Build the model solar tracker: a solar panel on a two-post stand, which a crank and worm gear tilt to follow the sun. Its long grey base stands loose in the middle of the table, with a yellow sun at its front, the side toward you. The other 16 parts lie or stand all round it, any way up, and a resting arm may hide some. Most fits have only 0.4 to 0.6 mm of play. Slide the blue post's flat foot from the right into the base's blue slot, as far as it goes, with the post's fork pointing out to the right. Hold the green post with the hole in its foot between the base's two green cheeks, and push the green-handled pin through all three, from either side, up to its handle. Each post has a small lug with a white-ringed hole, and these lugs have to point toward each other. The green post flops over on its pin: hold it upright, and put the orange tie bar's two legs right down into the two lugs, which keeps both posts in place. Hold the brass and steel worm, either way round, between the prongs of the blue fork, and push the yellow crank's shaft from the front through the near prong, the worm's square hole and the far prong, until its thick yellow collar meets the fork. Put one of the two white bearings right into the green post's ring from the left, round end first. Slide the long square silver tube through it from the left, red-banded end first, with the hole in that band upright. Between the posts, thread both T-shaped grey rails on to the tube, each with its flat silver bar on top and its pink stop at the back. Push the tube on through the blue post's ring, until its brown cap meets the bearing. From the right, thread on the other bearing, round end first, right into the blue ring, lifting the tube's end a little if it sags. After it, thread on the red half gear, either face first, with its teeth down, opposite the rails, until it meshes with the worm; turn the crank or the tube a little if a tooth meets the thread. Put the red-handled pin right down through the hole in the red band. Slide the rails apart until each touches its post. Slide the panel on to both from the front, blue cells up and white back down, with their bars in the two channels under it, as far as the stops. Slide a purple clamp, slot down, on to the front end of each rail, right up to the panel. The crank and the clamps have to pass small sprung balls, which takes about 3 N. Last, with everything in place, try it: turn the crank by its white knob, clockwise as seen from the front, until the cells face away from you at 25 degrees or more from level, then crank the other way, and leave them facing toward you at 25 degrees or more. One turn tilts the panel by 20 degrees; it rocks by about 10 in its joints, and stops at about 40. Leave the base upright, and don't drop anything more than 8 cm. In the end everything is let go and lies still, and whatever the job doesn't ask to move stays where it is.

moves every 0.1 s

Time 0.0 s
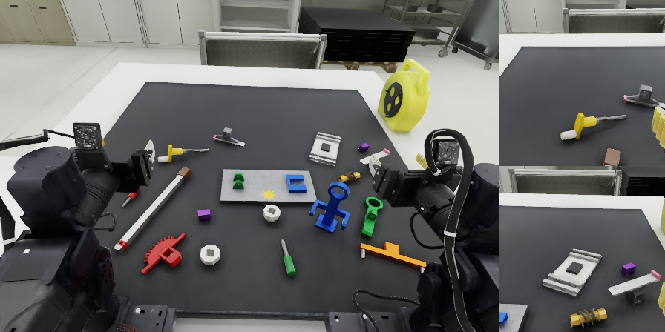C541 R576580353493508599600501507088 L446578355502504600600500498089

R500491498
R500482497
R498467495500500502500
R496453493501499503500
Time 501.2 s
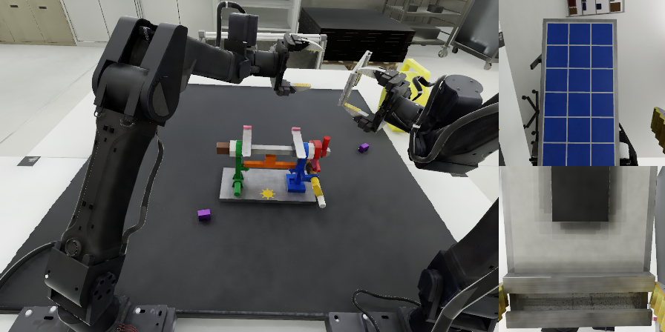C541 R559562393429490570492600506078 L545559412599509509510401492088

R469505513498494502490 L502508503498503500500
R476500516501497501490 L501508502
R484495517 L500507501
R487495516 L499504501
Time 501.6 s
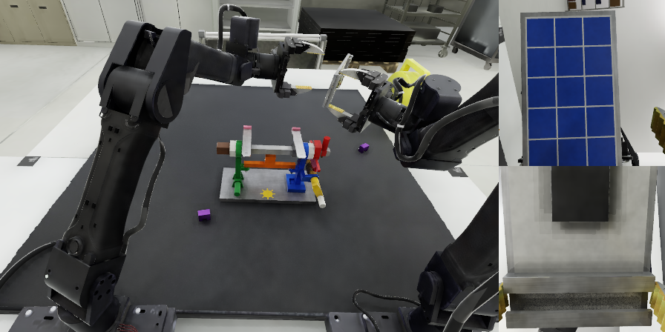C541 R552563394426490566490599504078 L546561412599509507510401493088

R488496515
R487498515
R488499515 L499500501
R489500515 L499501502
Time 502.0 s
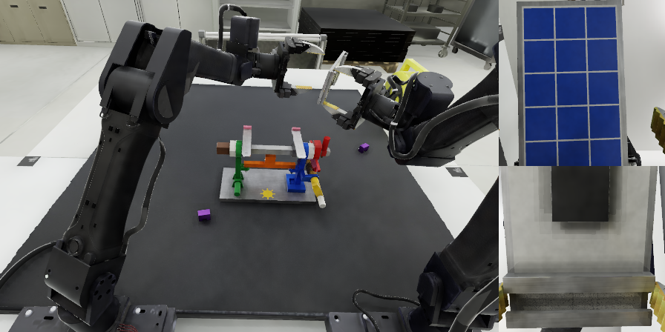C541 R549563396426489566490599504078 L546561412599509506510401493088

R489499515 L499501502
R489499514 L499501501
R492500512
R494500511
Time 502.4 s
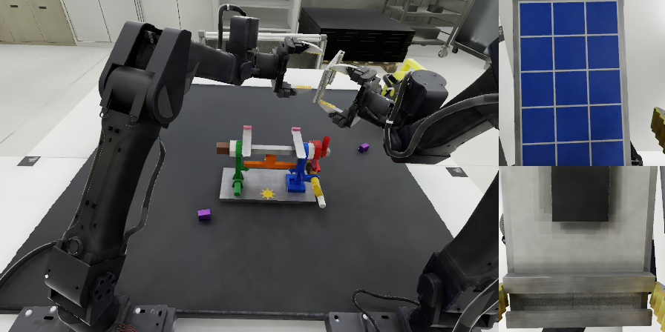C541 R547562397426489566489599504078 L546561412599509506510401493088

R495500510
R495500510
R495500510
R495500509
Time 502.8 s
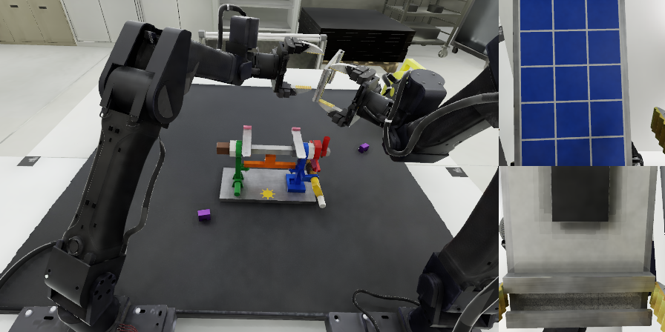C541 R547562398426489566490599504078 L546561412599509506510401493088

R496500507
R497500504
R499500502
hold
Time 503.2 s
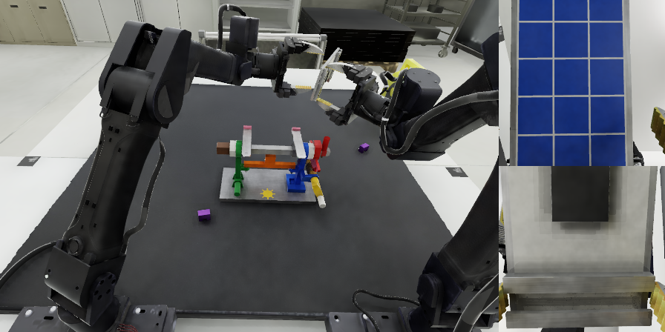C541 R546563400426489567491599506078 L546561412599509506510401493088

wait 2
L502501501
L505502501
L508503501500500501500
L511504502
L510501502502501501500
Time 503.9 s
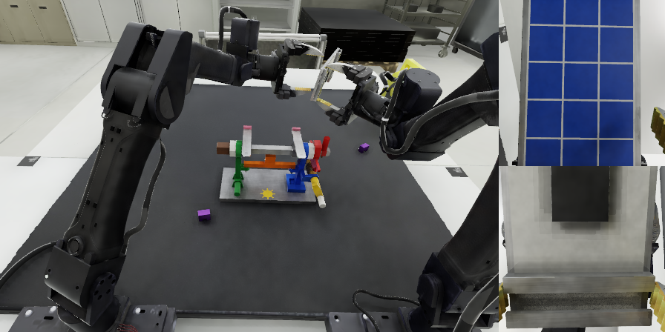C541 R546563400426489567491599506078 L546563413599511507511401496088

L509498501
L508495499503501500500
L507495498504501499500
L507496498503502499500
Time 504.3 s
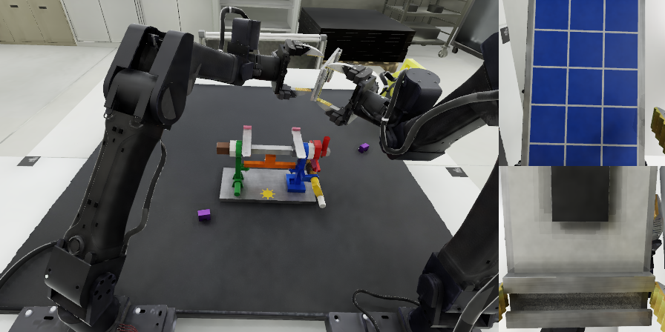C541 R546563400426489567491599506078 L546563414599511507511401496088

L507496498503502500500
L506496498503501500500
L503497498
hold
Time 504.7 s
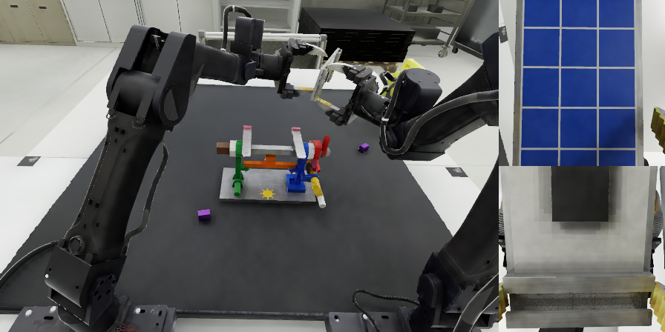C541 R546563400426489567491599506078 L548563413599511506511401494088

hold
hold
L505499500
L509500500
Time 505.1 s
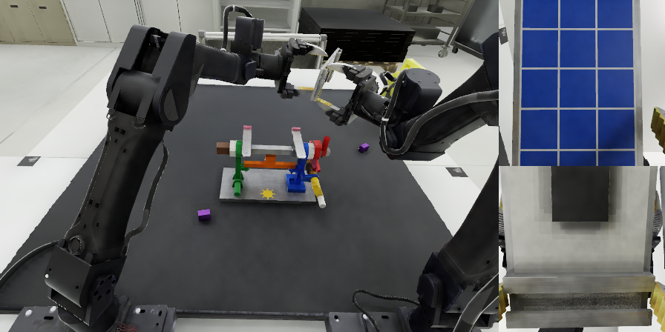C541 R546563400426489567491599506078 L549562413599511506511401492088

L511501500
L512504500
L508505501
L509505500
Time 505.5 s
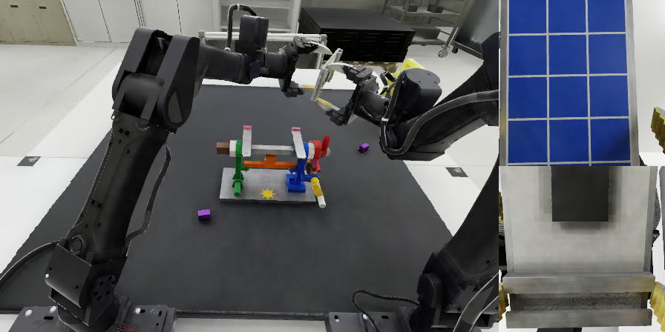C541 R546563400427489567491599506078 L551562414599510507511401491088

L511505498
L512505498
L508504499
L503504501
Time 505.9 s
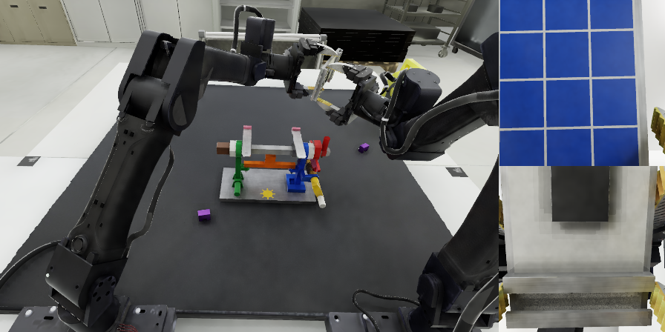C541 R546563400427489567491599506078 L554562413599511506511401491088

L501503502
L501503502
L501503501
L500503501
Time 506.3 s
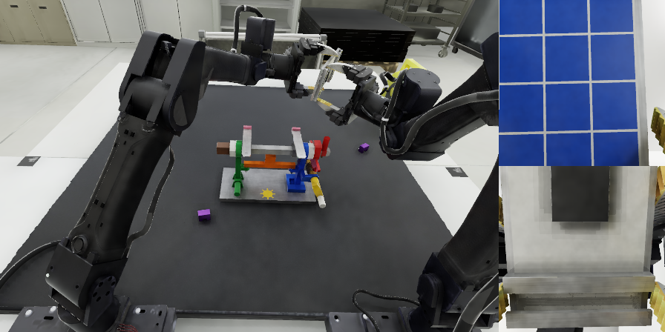C541 R546563400426489567491599506078 L554562413599511506511401491088

L500503501
L500503500
hold
hold
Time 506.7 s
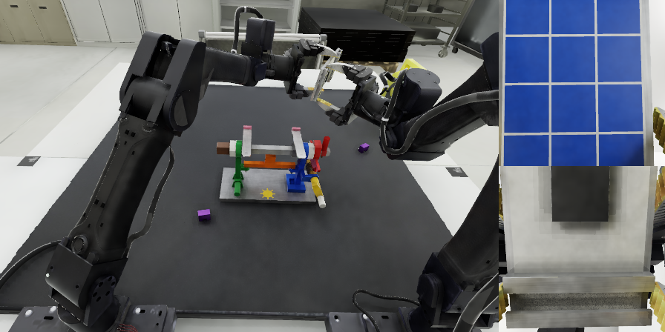C541 R546563400426489567491599506078 L554563413599511506511401492088

L500501500500500499460
L500501500500500499460
L500501500500500499460
L500501500500500500460
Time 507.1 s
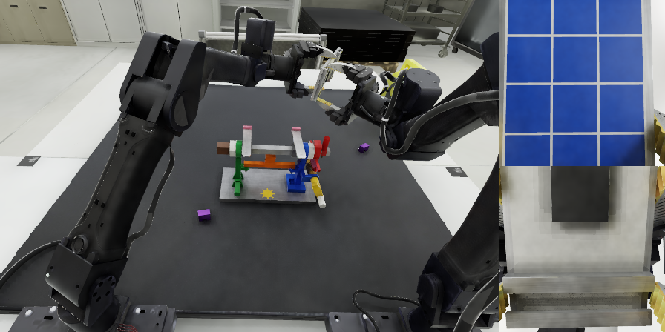C541 R546563400426489567491599506078 L555563413599511506511401492080

L500501500500500500460
hold
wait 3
R500500500500499500514
R500500500500500500511
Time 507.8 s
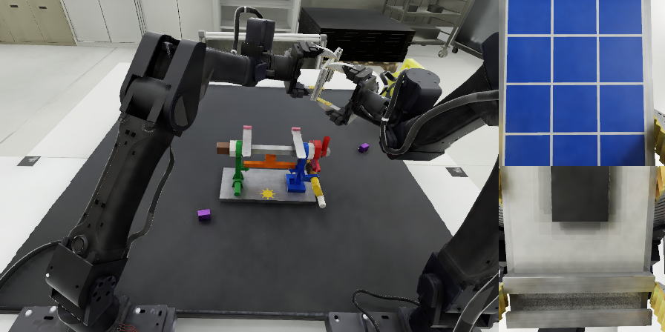C541 R546562400426489567491599507083 L555563413599510506511401492080

R506501495500500500509
R513503491
R517505486
R521507481
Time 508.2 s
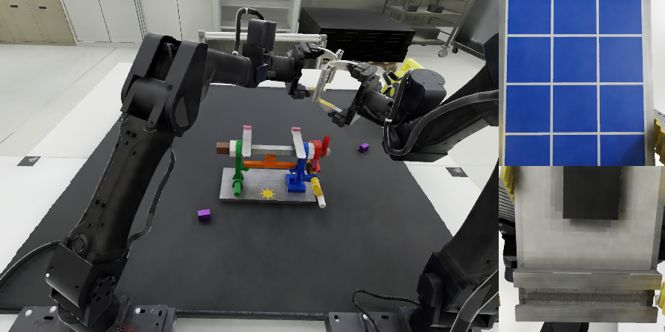C541 R547562399426488566491599508087 L555563413599511506511401494080

R524504481497501499500 L498499500
R525501482496501497500 L498498500
R524507488493501494500 L493489495504500501490
R522516492491501491500 L487479491506499502490
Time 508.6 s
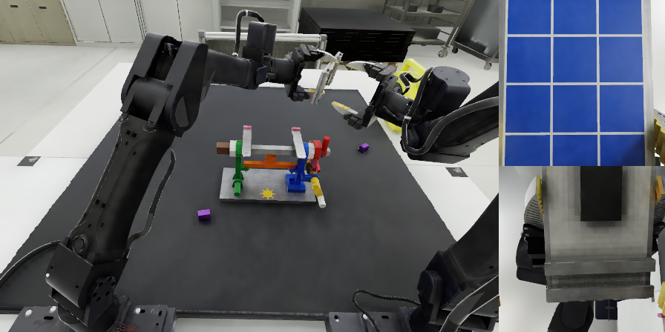C541 R556563395427495568492600499087 L555567412599513506513401495080

R518523495492500488500 L486471480512499505490
R516519496497499485500 L486453471521500506490
R514515496500498484500 L488444465529501507490
R513514495501497484500 L491448463533502507490
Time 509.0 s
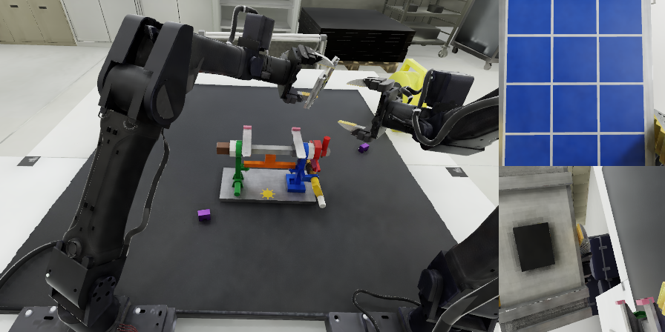C541 R560573394426514566502598481087 L550564405597523509524404486080

R511515492501495485500 L494463462532504509490
R509516489501493485500 L496478462530505511490
R507515486502492486500 L494485465529506512490
R505514484503491486500 L492486466529507513490
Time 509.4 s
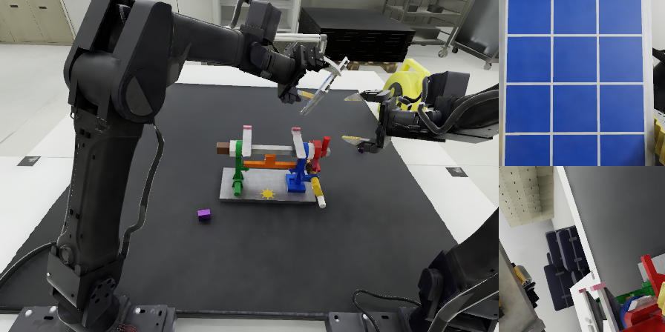C541 R561582390424530558513594469087 L549564393593536509537414464080

R504513481502489488500 L490484466529508512490
R503513479502488489500 L489483466529510511490
R502511477503487490500 L488486466528511511490
R500512475502486492500 L487490466527512512490
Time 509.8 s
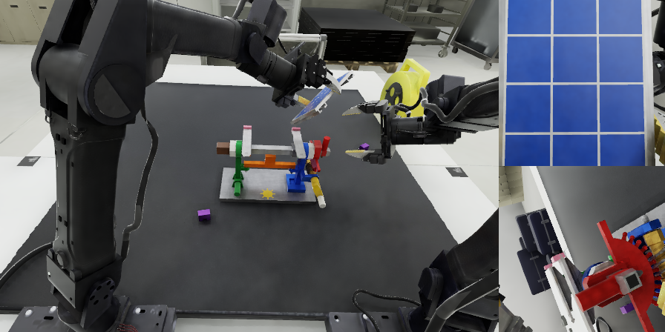C541 R561587381421541546524589462087 L546566383587549509545431443080

R499513474502486494500 L486493467526513512490
R498514473502485496500 L485494468525514512490
R498516477502487497500 L484495469524515511490
R499517483504489498500 L484496469524515511490
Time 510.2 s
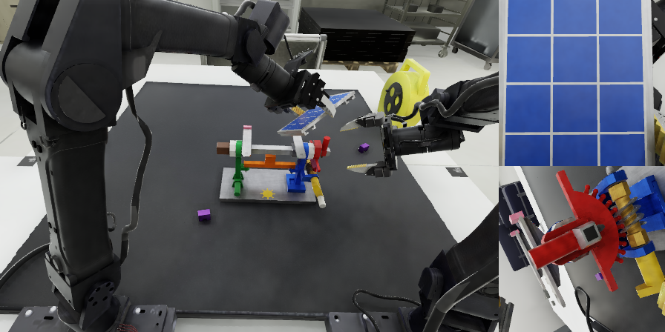C541 R559592372417546532532586460087 L541571373579561508545450426080

R501511491505493499500 L483498469523516511490
R502506495505496500500 L482499470521517511490
R503503497503498501500 L481501472520518511490
R502503496 L480503473520519511490
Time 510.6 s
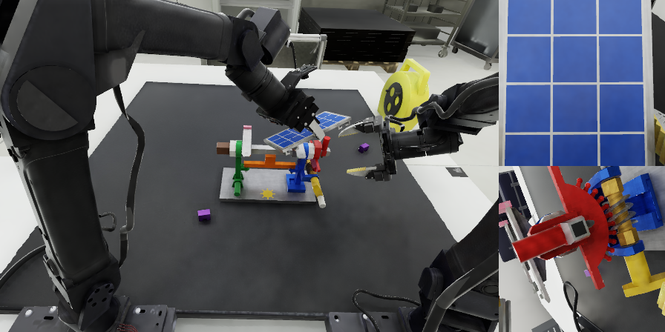C541 R559593371417546531536587466087 L536575365571570506539468414080

R502502497 L480505473519520511490
R502502496 L479506473518520511490
R501502497 L479508474517521510490
R500502498 L478510476516520510490
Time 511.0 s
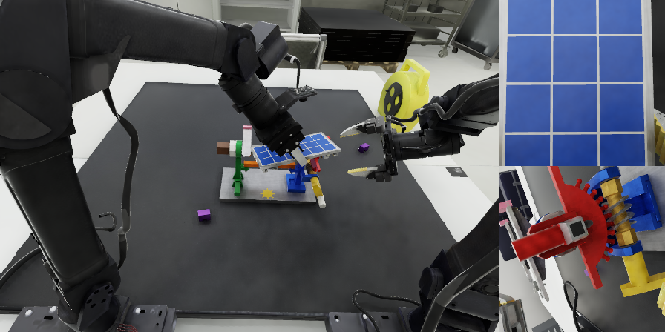C541 R560593371416545531535588467087 L528583355560580503522487403080

R500502498 L485504483512515506490
R500502498 L487504488510513504490
R500501498 L488505491508512503490
R499501498 L488506492507511503490
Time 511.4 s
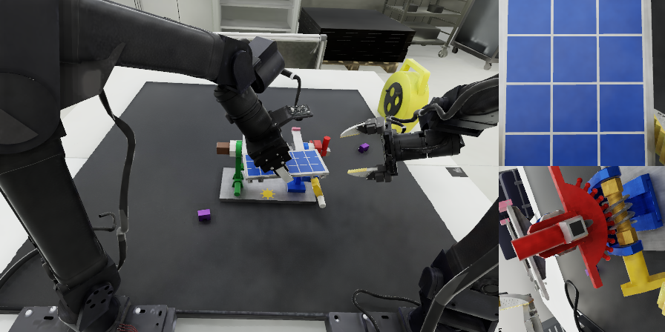C541 R560593371416545531535588467087 L523589352553585501509496401080

R499501498 L490503493506509502490
R499501498 L494498494505506501490
R499501498 L496496497504504499490
R500501498 L497496500503503498490
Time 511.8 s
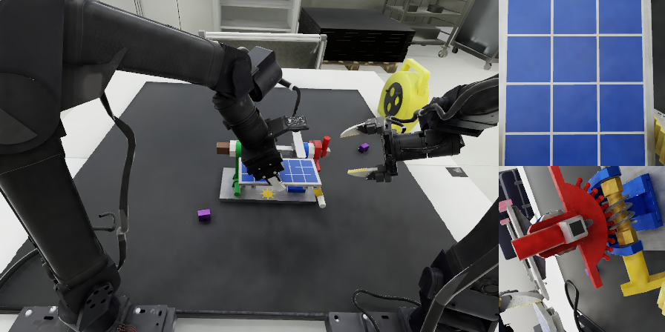C541 R560593371416545531535588467087 L521593350550587501503499400080

R500501498 L498496501503502498490
L498496502502502498490
L497498503
L497500504
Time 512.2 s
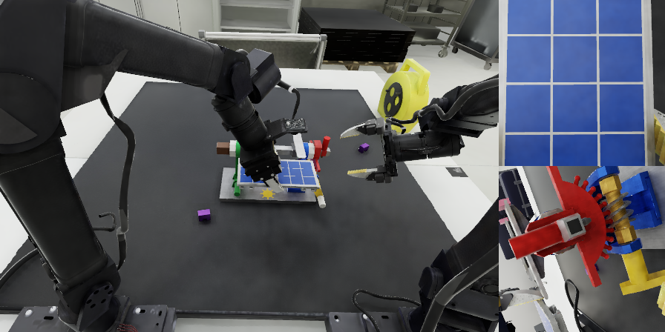C541 R560594371416545530534588466087 L521593351550587501500501400080

L498500503
L499499501
L499498500
L499498501
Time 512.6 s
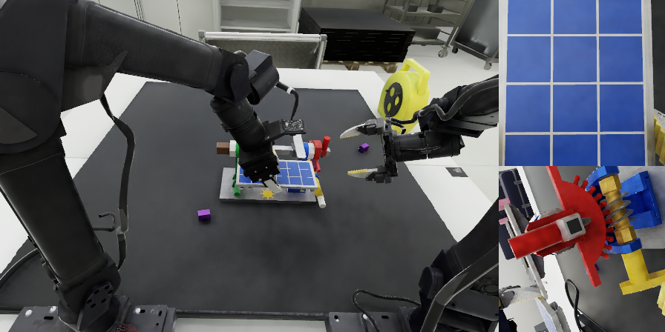C541 R560594371416545530534588466087 L520594351550587501500502400080

L500497501
L500497501
L501497500
L501497499
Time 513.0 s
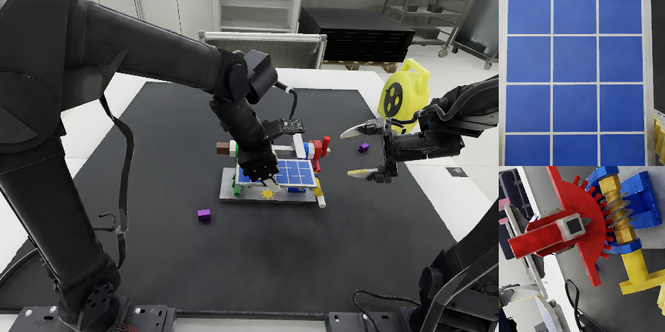C541 R560594371416545530534588466087 L520594352550587502500502400080

L501497499
L501498499
L501498499
L500498500
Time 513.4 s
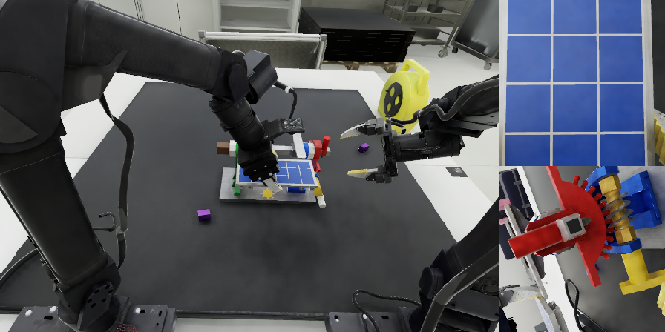C541 R560594371416545530534588466087 L520594352551586501500501400080

hold
L500498502502500500490
L501498505
L501498507503500500490
L501498509504499501490
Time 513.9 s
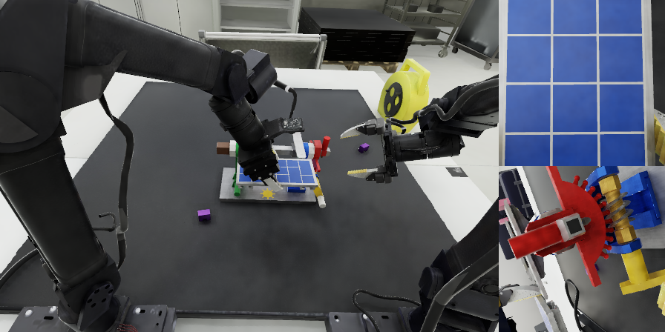C541 R560594371416545530534588466087 L520594352552586501500502400080

L501498508503500501490
L500498507503500501490
L500498506
L500498506
L501498506
L501498506
L501498506
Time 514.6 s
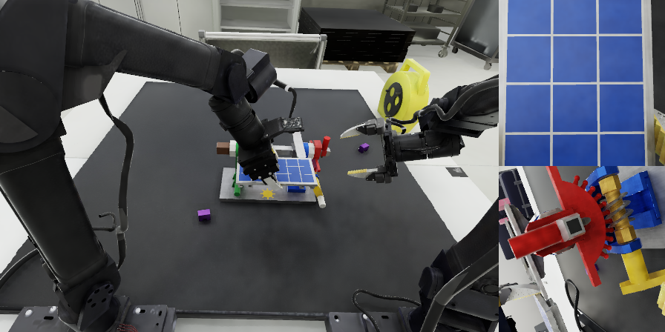C541 R560594371416545530534588466087 L520594353551586503500503400080

L501498505
L501498504
L501500502
hold
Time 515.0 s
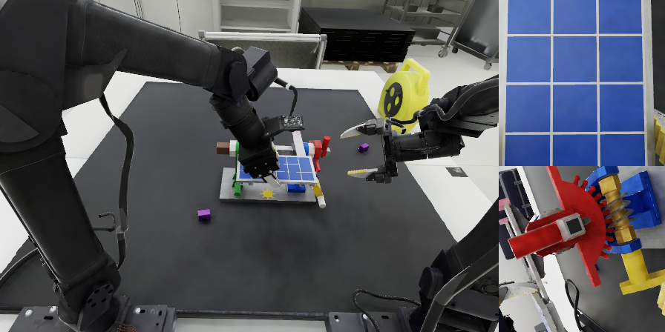C541 R560594371416545530534588466087 L520593354551586504500504400080

hold
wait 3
L500499502
L500499503
L500500504
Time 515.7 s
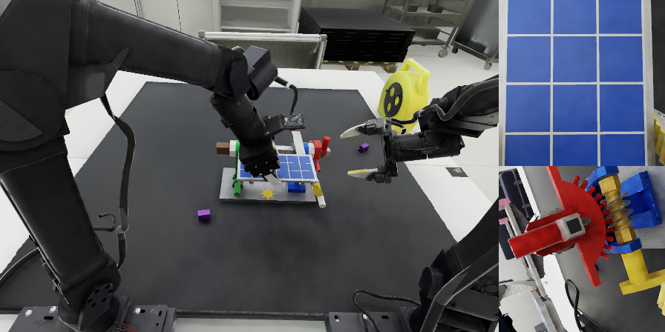C541 R560594371416545530534588466087 L521593355551586505501505400080

L500501504
L499500504
L500500503
L500499501
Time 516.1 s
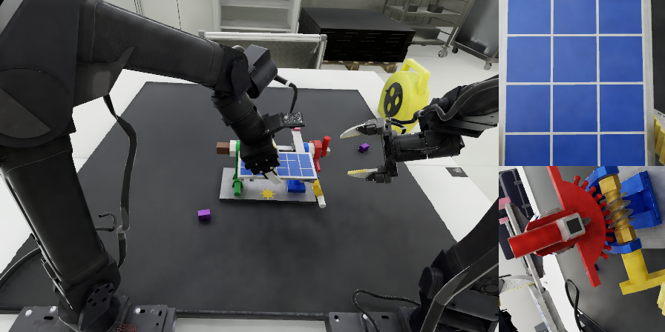C541 R560594371416545530534588466087 L521593357551586505501505400080

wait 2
L499500498
L499500498
L499500498
L499500498
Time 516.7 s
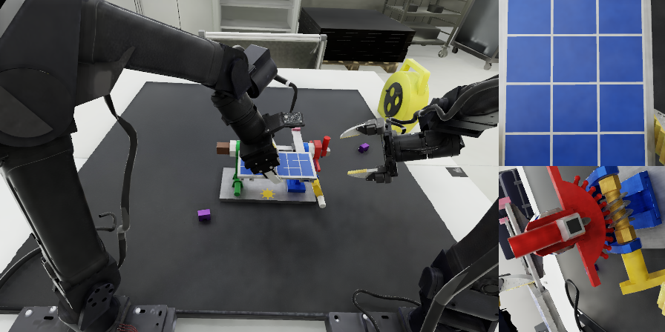C541 R560594371416545530534588466087 L521593357551586505501505400080

L500500498
hold
hold
hold
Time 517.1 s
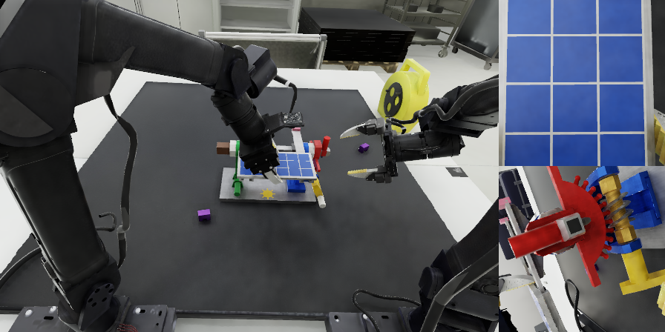C541 R560594371416545531534588466087 L521593357551586504500505400080

L500500502
L500499505
L500500508
L500500509
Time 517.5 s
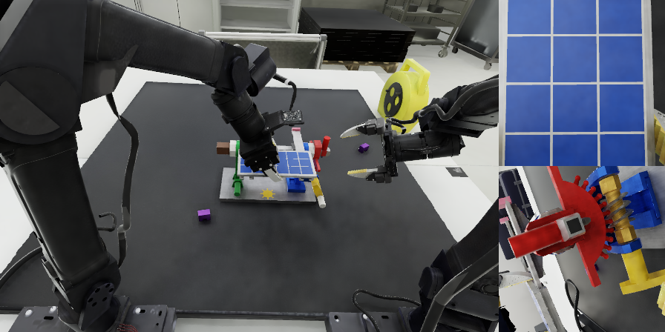C541 R560594371416545531534588466087 L521593358551586504501504400080

L500500509
L500500507
L500500507
L500500508
